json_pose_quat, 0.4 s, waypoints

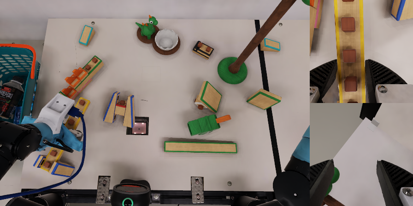R 280 -390 338, 82 -52 23, -14 -57 -81, 59. L 213 231 59, 23 -4 -97, -40 -91 -6, 33. Camera 117 -22 690, 28 1 -96, 1 -100 0
{"right": {"position": [0.280, -0.390, 0.338], "rotation": [0.162, -0.442, 0.435, -0.767], "gripper": 0.059}, "left": {"position": [0.213, 0.231, 0.059], "rotation": [0.006, -0.971, 0.209, -0.117], "gripper": 0.033}}

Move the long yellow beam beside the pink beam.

{"right": {"position": [0.279, -0.391, 0.338], "rotation": [0.160, -0.445, 0.433, -0.768], "gripper": 0.060}, "left": {"position": [0.224, 0.225, 0.040], "rotation": [0.005, -0.971, 0.207, -0.122], "gripper": 0.027}}
